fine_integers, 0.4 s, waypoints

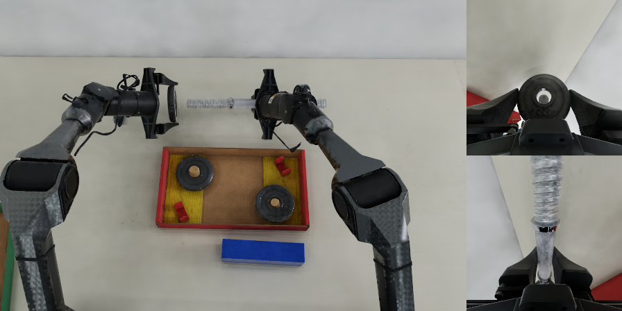R 550 -62 60, 53 32 -78, -83 -2 -56, 24. L 537 154 71, 43 -60 -68, 86 3 51, 94. Camera 11 0 909, 42 0 -91, 2 -100 1
54985,-6153,6046,-18619,16548,-2563,2421,53653,15356,7093,17607,15091,-914,9367

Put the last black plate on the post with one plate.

54871,-5955,6048,-18582,16578,-2539,0,53201,15605,11359,20661,12498,3533,5212
